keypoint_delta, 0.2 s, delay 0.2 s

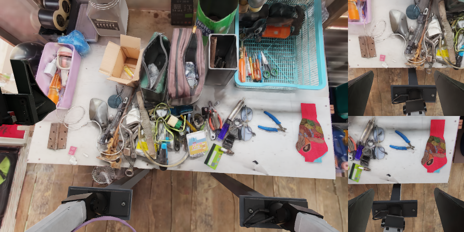R 391 336 54, 4 88 47, 100 -2 -5, 87. L -296 329 87, 2 87 49, 100 1 -5, 87. Camera 706, -2 98 18, 100 2 0

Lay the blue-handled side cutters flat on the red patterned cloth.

R508531517480510458477510502
